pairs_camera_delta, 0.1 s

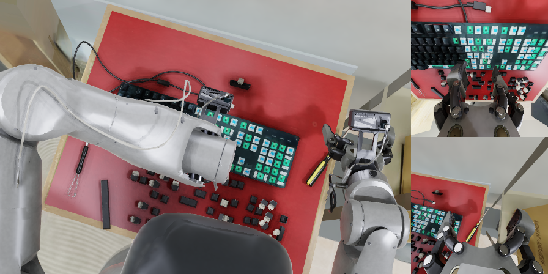R 304 -19 1085, 7 -70 71, 100 9 -1, 121. L 12 20 1160, 6 -5 100, 96 27 -4, 51. Camera 1218, 0 -17 -99

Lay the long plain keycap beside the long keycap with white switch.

L: position x=-24 y=+62 z=-7 rotation rx=+0.3 ry=+0.7 rz=+0.9 grip=-5
